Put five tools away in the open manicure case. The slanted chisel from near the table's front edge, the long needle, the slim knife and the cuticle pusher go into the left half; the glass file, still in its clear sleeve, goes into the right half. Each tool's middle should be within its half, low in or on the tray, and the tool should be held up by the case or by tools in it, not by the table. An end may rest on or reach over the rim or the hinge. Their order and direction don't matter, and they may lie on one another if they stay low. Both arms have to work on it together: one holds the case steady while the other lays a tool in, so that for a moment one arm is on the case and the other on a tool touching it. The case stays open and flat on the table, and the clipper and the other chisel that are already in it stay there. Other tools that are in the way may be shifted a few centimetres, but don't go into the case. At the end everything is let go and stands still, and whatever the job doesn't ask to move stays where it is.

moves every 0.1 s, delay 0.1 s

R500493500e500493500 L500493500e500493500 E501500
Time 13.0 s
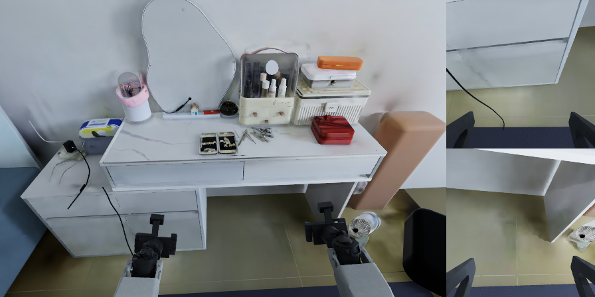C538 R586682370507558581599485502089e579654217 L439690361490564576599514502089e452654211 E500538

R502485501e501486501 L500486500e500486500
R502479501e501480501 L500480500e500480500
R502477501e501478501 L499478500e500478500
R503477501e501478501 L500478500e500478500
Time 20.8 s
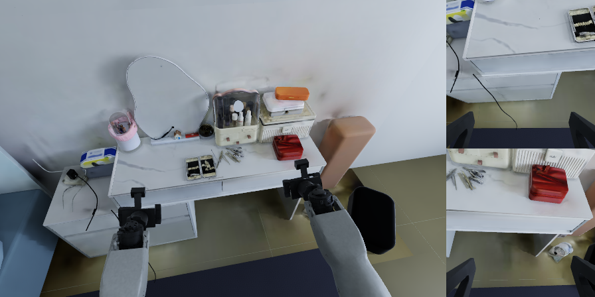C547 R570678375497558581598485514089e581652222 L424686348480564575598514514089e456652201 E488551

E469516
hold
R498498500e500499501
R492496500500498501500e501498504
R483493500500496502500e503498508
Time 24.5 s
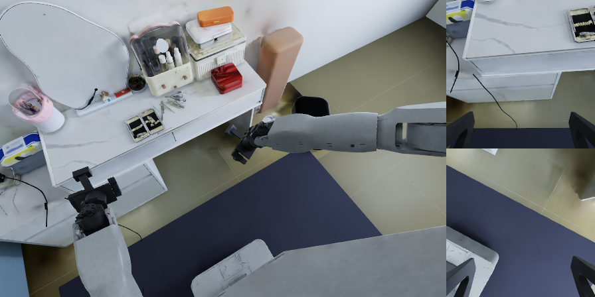C563 R520712355471594517552500585089e624608311 L394685306454564562586514549089e477650181 E472562

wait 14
R500498500
hold
hold
hold
hold
B505502501
B509504501
B514506500
B517507500
B518508500
B518508500
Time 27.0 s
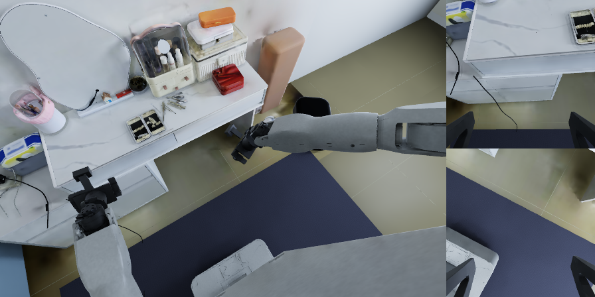C563 R514709357471594518553500585089e618605312 L388682310455564563587514548089e469647183 E472562

B518508500
B518508500
B518508500
B518508500
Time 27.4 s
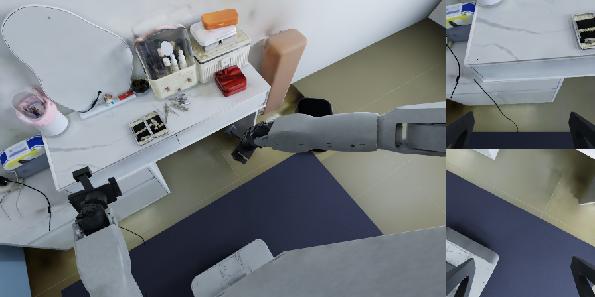C563 R519711355471594517552500585089e623607311 L392683307454564562586514549089e475649181 E472562

B518508500
B519508500
B519508500
B519509500
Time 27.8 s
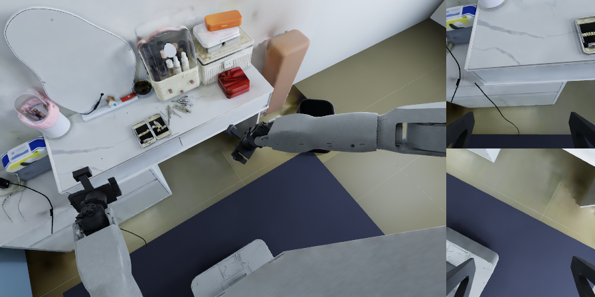C563 R519710354471594518553500585089e623606309 L393683306455564563587514548089e474648180 E472562

B518509500
B518509500
B518508501
B518508500
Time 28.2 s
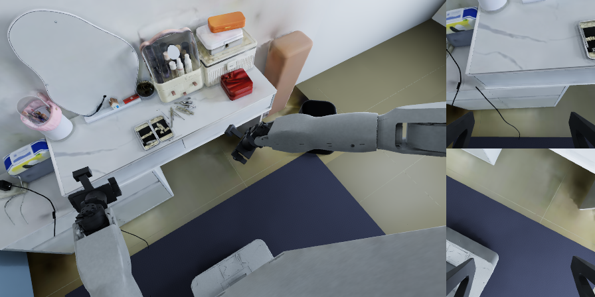C563 R517712354471594518553500585089e621608309 L390685307455564563587514548089e472650181 E472562

B518508500
B519508500
B519508500
B519508500
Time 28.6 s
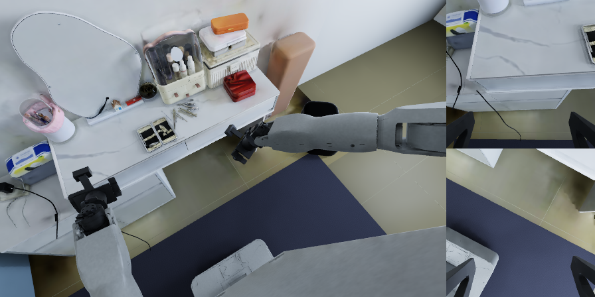C563 R517713356471594518553500585089e621609312 L391685309455564563586514548089e473651182 E472562

B518508500
B518508500
B518508500
B518508500
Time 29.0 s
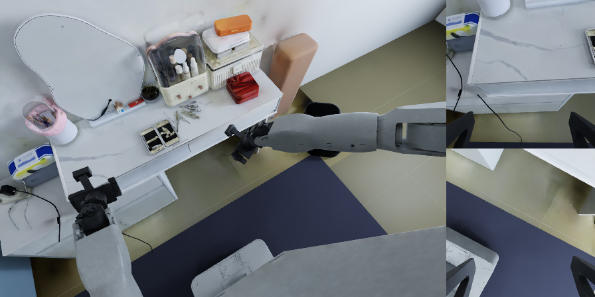C563 R519713357471594518553500585089e623609312 L393685309455564563587514548089e474651183 E472562

B518508500
B518508500
B518508500
B519509500
